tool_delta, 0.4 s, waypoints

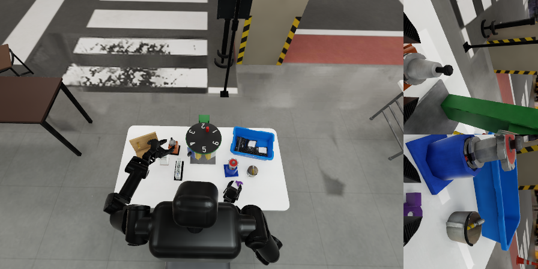R 253 1435 444, 43 43 79, 88 1 -48, 44. L -208 1333 704, 56 42 71, 79 -1 -61, 69. Camera 1473, 1 86 51, 100 -1 0

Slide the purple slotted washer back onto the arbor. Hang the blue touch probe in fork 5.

R501499530500500500499 L501499530500500500499
